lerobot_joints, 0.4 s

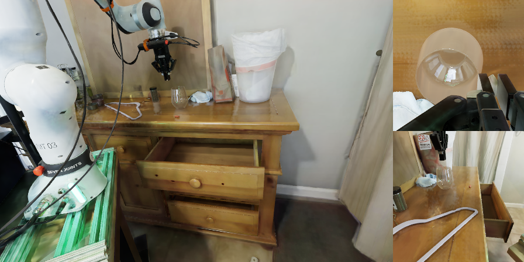R joints 38 7 9 -116 -5 123 -1, 399 412 166, 3 -3 -100, -79 61 -4, 12. Camera 230 -579 348, 25 86 -45, 94 -33 -11
{"j1.pos": 37.8, "j2.pos": 6.6, "j3.pos": 9.4, "j4.pos": -116.5, "j5.pos": -5.5, "j6.pos": 123.2, "j7.pos": -1.3, "grip.pos": 14}

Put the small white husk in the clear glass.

{"j1.pos": 35.0, "j2.pos": 9.5, "j3.pos": 8.6, "j4.pos": -113.5, "j5.pos": -2.9, "j6.pos": 123.5, "j7.pos": -10.5, "grip.pos": 0}
